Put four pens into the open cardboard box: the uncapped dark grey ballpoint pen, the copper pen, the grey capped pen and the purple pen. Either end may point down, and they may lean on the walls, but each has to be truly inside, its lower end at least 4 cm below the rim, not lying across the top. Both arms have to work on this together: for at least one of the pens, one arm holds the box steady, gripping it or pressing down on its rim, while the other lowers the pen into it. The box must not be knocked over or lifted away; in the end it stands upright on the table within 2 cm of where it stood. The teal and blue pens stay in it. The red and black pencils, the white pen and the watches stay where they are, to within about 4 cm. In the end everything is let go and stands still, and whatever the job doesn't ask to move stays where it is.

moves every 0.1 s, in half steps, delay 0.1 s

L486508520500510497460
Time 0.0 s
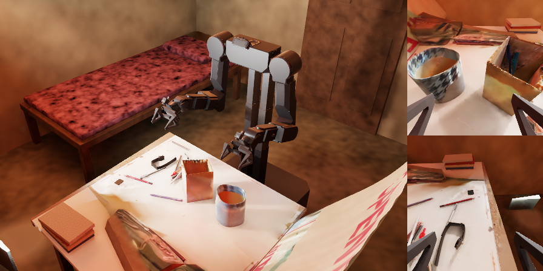C535 R443772664438537431427503568099e514784757 L531773586439537430424500565099e616783667

L471512542500522497460
L463520560500530497460
L465526563499532493460
L470522551500526494475
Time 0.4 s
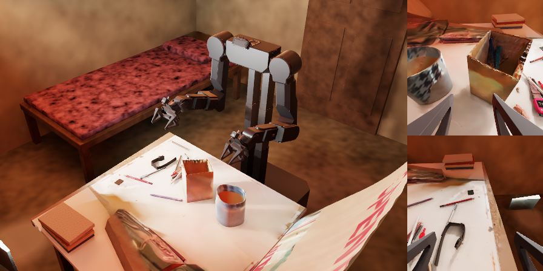C535 R443772664438537431427503568100e514784757 L524776596429539441436502577034e618783666

L468520551499526496490
L464522559500530494500
L469530555502528493500
L470530554502528493500
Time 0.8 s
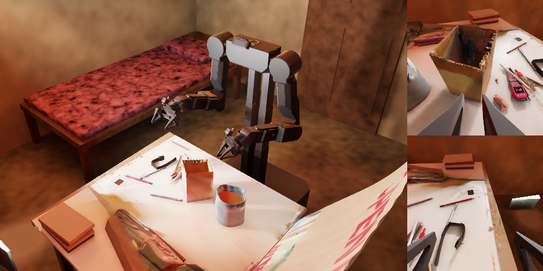C535 R443772664438537431427503568100e514784757 L517779606421540454451503587023e621782665

L467532559502530493500
L469528552500528494500
L468526551500528494500
L466528555499530493500
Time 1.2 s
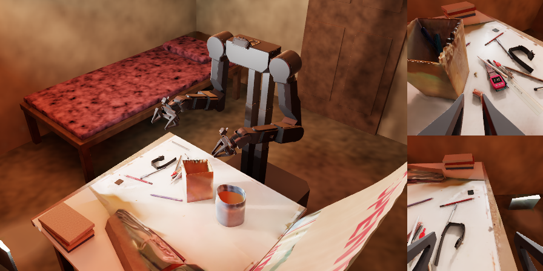C535 R443772664438537431427503568100e514784757 L512784616415543469467504594023e622781662

L465522548499528496500
L462518548500528497500
L463522552500530494500
L466522549500526494500
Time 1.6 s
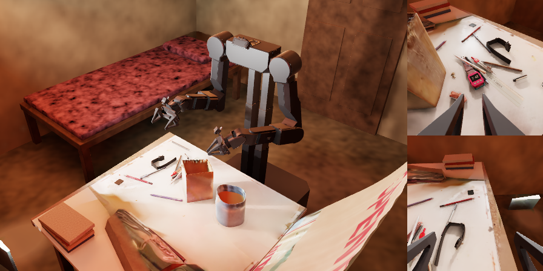C535 R443772664438537431427503568100e514784757 L504788629412546489489504599023e619781658

L466522546500526494500
L463526552500530494500
L465522548499528496500
L465524548500528494500
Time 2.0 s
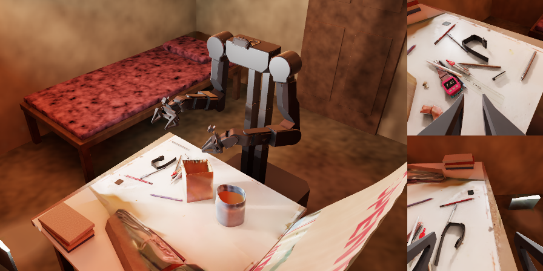C535 R443772664438537431427503568100e514784757 L499792638413549503506504600023e615781654

L462524556500530494500
L462520550499526496500
L460518554502526496500
L455518564503530497500
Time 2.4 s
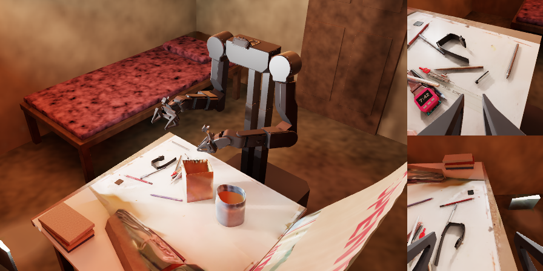C535 R443772664438537431427503568100e514784757 L493797648417552518524504597023e609780648

L456516556503528497500
L457518554502528496500
L460520554502528496500
L460518554502526496500
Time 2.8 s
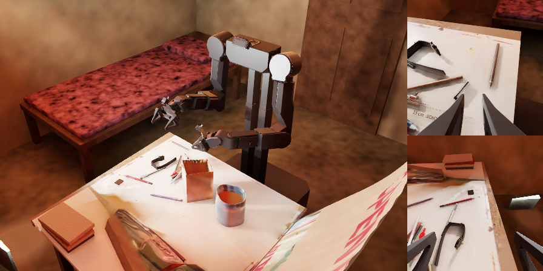C535 R443772664438537431427503568100e514784757 L487801659424554534543503590023e600779645

L473510535501516499500
L477508529501512499500
L482508527500514497500
L476506530501514499500
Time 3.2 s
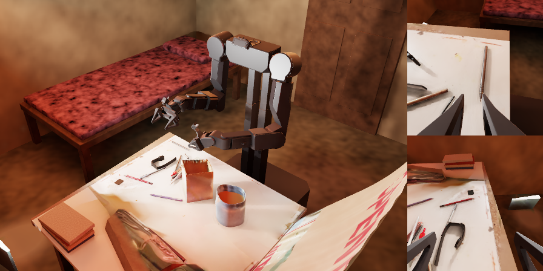C535 R443772664438537431427503568100e514784757 L483804665429556543553501585023e593778643

L477500526501512501500
L483504520500510500500
L486504518499508499500
L483500518499508499500
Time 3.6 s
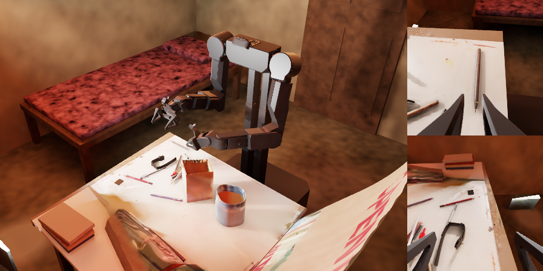C535 R443772664438537431427503568100e514784757 L480805669432556548558500581023e588777642

L482498519500510500500
L483500518500508500500
L487500512
L492498510
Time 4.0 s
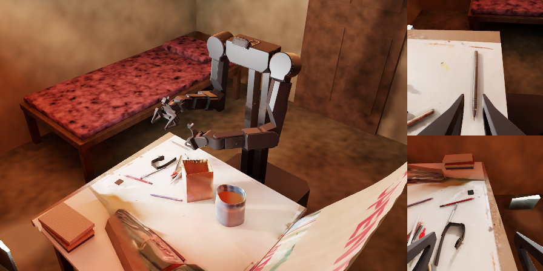C535 R443772664438537431427503568100e514784757 L478806671435556551561499579023e585777642

L494496508
L494496505
L494496505
L494496505
L494496505
L496496501
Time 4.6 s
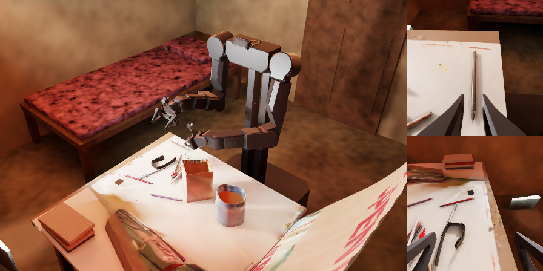C535 R443772664438537431427503568100e514784757 L478806672435557551562499579023e584777642

hold
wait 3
L500522500500502500500
L503544500
L506552497500502497500
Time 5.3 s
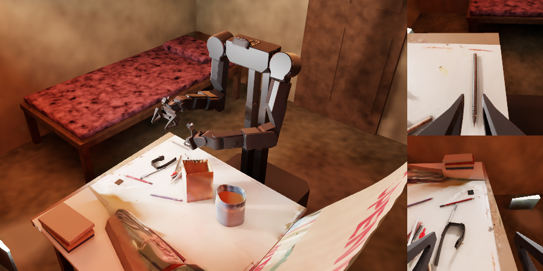C535 R443772664438537431427503568100e514784757 L477807673435555552563501578023e584776641

L509546498
L506532495
L505524493
L503518495
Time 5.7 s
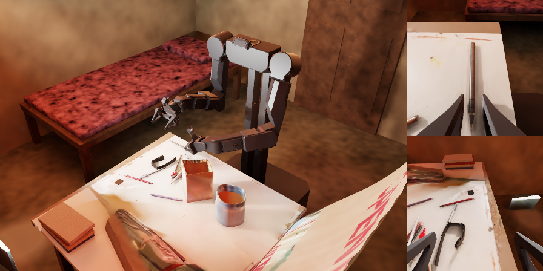C535 R443772664438537431427503568100e514784757 L478814673436555553564500577023e583776641

L503516495
L504516496
L507516496
L506514497499500496477
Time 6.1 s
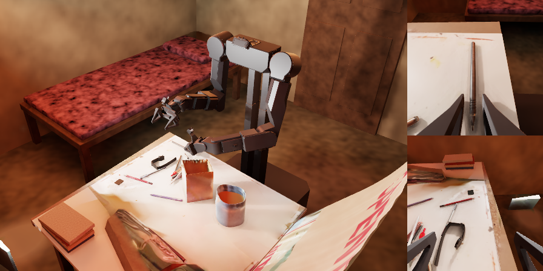C535 R443772664438537431427503568100e514784757 L477815673435554554564501577023e582776641

L506514497499500496477
L505514493499498496489
L507514493499500496494
L507514493499500496494
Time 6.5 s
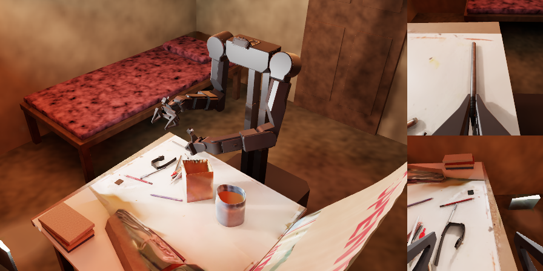C535 R443772664438537431427503568100e514784757 L477815673436554554565500576007e582775640

L506514495499500496494
L507512496
L507512496
L506504497
L506496495
L506484495
L502472493
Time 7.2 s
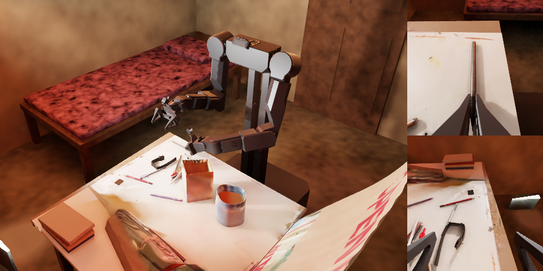C535 R443772664438537431427503568100e514784757 L477815673437556554565500576007e582775640

L502446496
L500420497503498506494
R498514483507502493460 L500416479495506512494
R493526466512504486460 L505428461487516512494
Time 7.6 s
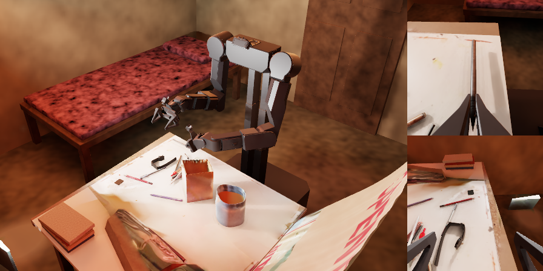C535 R443774665437540433428502569086e513784755 L478807673439558554566499575007e582774638

R492530443514504482460 L509438435478520509494
R497538433517502480460 L503426425474520510494
R499534448512502484475 L501434448482516510494
R494534449515502484491 L505438458481518509494
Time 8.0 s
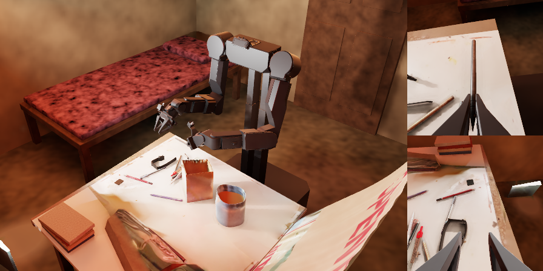C535 R441778656440552439430503571028e510784746 L480800662445565552574508567007e581770630

R494542446520504480500 L512440454478522506494
R496532442514502482500 L507440451480518507494
R499534442514502482500e463486444 L504434448480518507494
R496544445520504480500e456480442 L511438455477524504494
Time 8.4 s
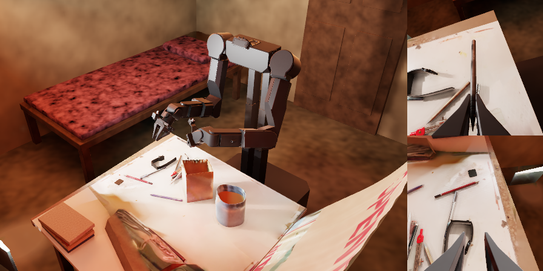C535 R439784648446565447433505574024e505782734 L482792653451571550581516556007e578762621

R494540446518500484500 L507444456479520503494
R490534447518502484500 L506440449479518503494e488430438
R499544445520504480500 L514444450477520502494e491420436
R503538444517502482500 L514450450477518499494
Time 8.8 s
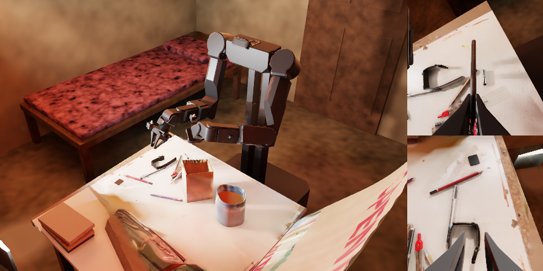C535 R437792639453577457436503577024e498778724 L483784644458579545588523542007e575752612

R502536445517502482500e458466441 L513446451479518500494
R497546446521504478500e451458439 L512450457478522496494
R496540450519500483500 L511452455482516498494e491416454
R491538454519504483500 L507448445477514499494e493404453
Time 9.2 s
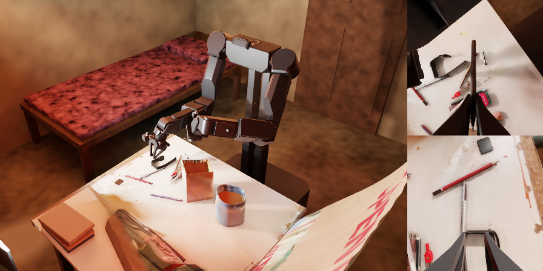C535 R436798628462587469439502579024e491771710 L485773634466586538593526525007e571736602

R500546449521504478500 L520452439471518494494
R506544449518502478500 L514454453478516496494
R503524473511502488500e471462464 L509452457480514496494
R501516499506502495500e480486496 L514454450478516493494e491410478
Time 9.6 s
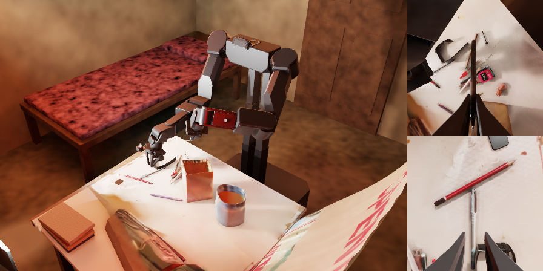C535 R436803619472593477440502580024e486763699 L487767625472592527596525513007e569722596

R500514508506498500500 L510454454479514495494e493408480
R495508510 L514446444475514493494
R498506507 L517452450475516490494
R498506504 L512462462481512493494
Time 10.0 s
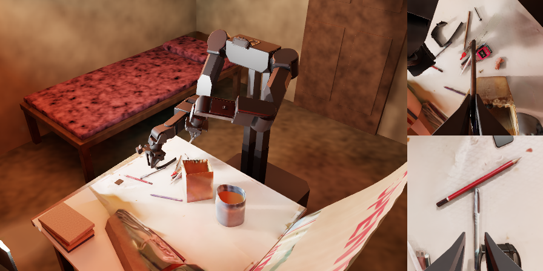C535 R436804619473594478441501580024e484761698 L489759614479597514598521500007e567706594

R498506504 L509448457476512494494
R500506506e484496509 L515450451475514490494e494394503
Re484494509 L518456460478514490494e497402505
R493496504503498506500 L518454460475514490494
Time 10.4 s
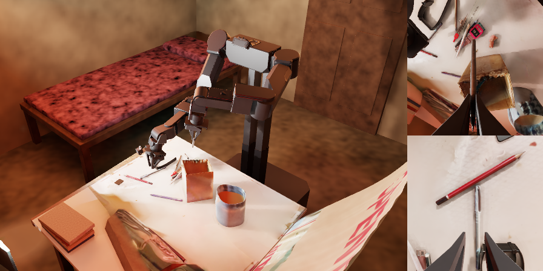C535 R437805619474594479441502581024e483761699 L491751603486599499599514492007e564690594

R502496496 L521460460474516489494
R505498493 L518468473479514489494
R503498497 L514462471478514490494e487408530
R503498497 L511470471479512489494e483412534
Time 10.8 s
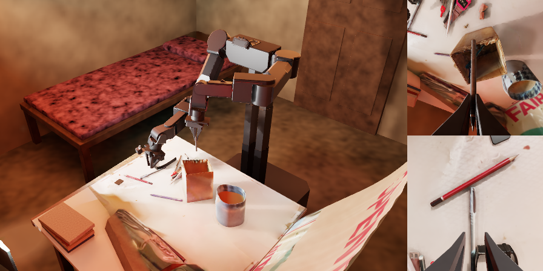C535 R435805620472594480441500581024e482760700 L493744592491598483599506485007e563675597

R503498497e486494505 L517470468477510486494
Re484492503 L506484486486510491494
R490498504 L507504496491508490494
R491496502 L505508493488506492494e478474523
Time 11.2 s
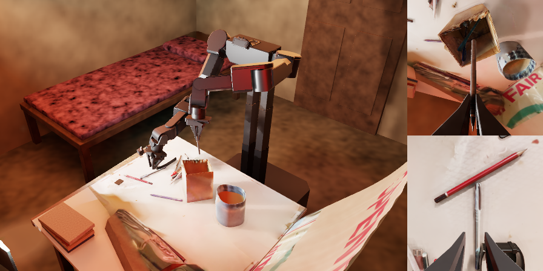C535 R437806620474594480440500580024e481760700 L496739583496596471598498481007e561663601

L500508500490506492494e478474523
L504500496490506492494
L503504497493504495494
L506510500495504494494
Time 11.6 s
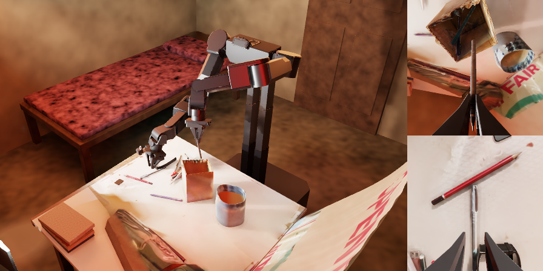C535 R436806620473594480441500580024e480760700 L496741580499593464598493479007e558660604

Re486494505 L504510502495504494494
Re486492505 L503512503495504494494
R494498503 L500508508496504496494
L499508514
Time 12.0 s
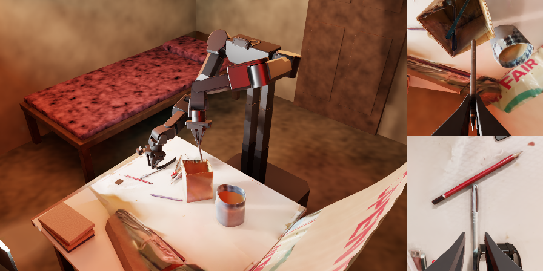C535 R436805620473594480441500580024e479759701 L497741577500591458597490479007e557660604

R503500497 L499508517e491494508
R503500497 L498508518504504496494e493494507
L499506517504504496494
L498502515
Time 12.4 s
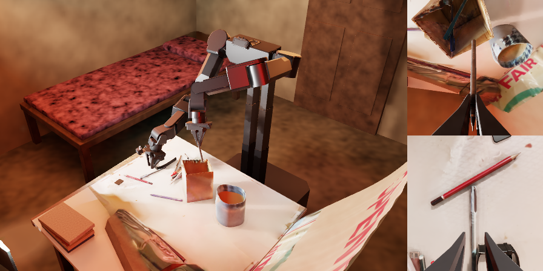C535 R436805620473594480441500580024e478759701 L497742577501591458597489479007e556660605

L499504514
L501504513
L500502508
L500502508
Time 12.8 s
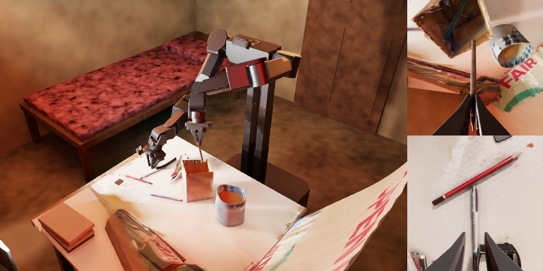C535 R436805620473594480440500580024e478759701 L497742578501591458597489479007e556660605

L500502506
L498500504
hold
hold
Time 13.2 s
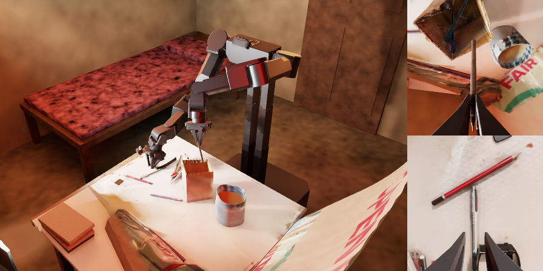C535 R436805620473594480441500580024e478759701 L497742578501591459597489478007e556661605

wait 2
L501530499499500501509
L503560500
L507576507
L512586505506498497500
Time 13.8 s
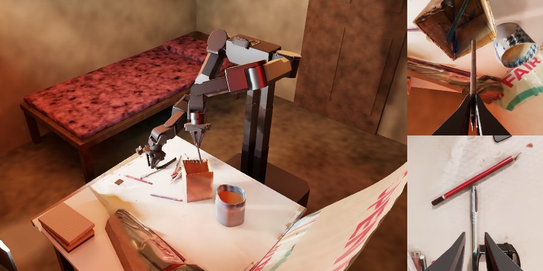C535 R436805620473594480441500580024e478759701 L496747579500590457597489477007e555664604

L507576496
L509570495504496502500
R500524500 L512574492503494500500
R501546499 L511574488501492501500
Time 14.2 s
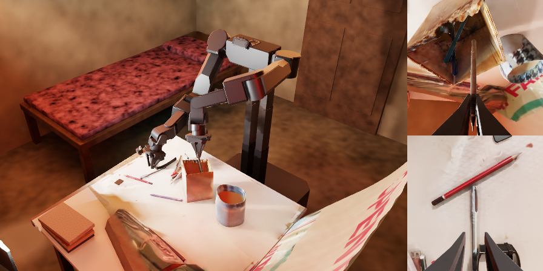C535 R436805619472594479441501580024e478759701 L496761581500591458596488474007e553674602

R507560505e499494493 L511570488503492500500
R510552508506502495500e497494494 L510566491503494500500
R504528504 L506552486
R504516499 L508546488
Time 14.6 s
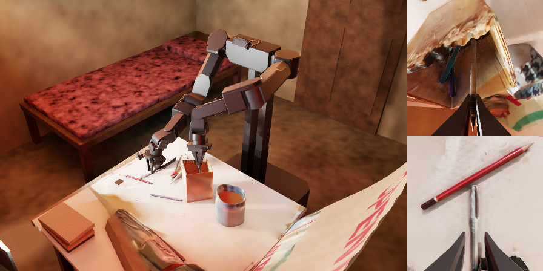C535 R435813619472594479441501581024e478758700 L497773581500591459596490476007e552683601

R506514500 L508540490
R508516500 L503532492
R510514499 L502526493
R510512499 L503520492
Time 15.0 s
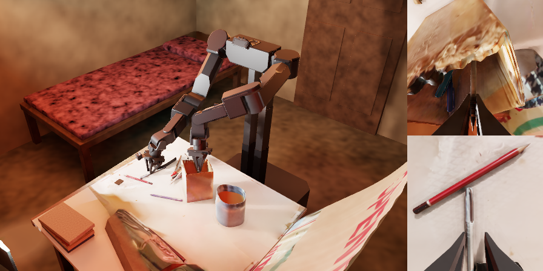C535 R434814620471594480442499581024e477757699 L497779581500591460597490476007e552687600

R511512498 L505520490
R513514496 L505522490
R513516496 L505524490
R514516495 L506524492e503528497
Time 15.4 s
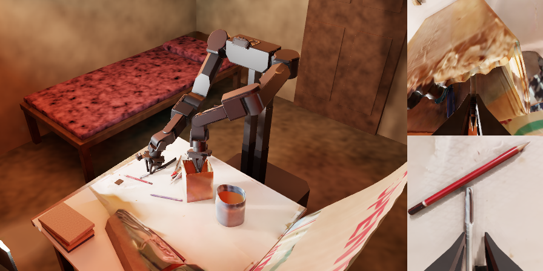C535 R434816620471593480442499581024e477757699 L497782581499591460597491476007e551690600

R514512495 L505518490e504524496
R516512497502498496495e496496498 L507516496503496500515
R517512498502498496495e497498500 L505506490500496500515
R508512503503498500495 L505502488499496501510
